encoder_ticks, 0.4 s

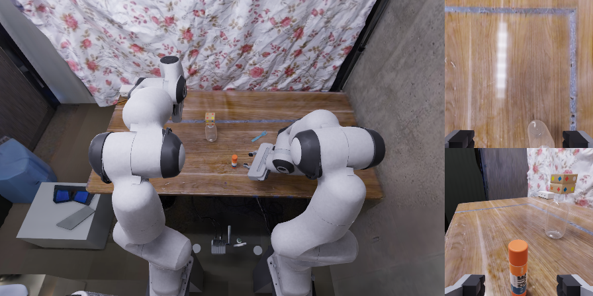R joints -5 14 10 -149 110 124 -118, 429 -88 114, 36 83 -42, 92 -40 -1, 56. L joints -22 9 21 -114 -3 123 -45, 582 232 285, 0 1 -100, 100 0 0, 69. Camera -181 22 1128, 56 1 -83, 1 -100 -1
1994,2204,2159,348,3296,3459,708,56,1802,2151,2281,746,2009,3445,1541,69

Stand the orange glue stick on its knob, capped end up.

1994,2208,2158,354,3295,3462,708,55,1802,2151,2281,746,2009,3445,1541,71
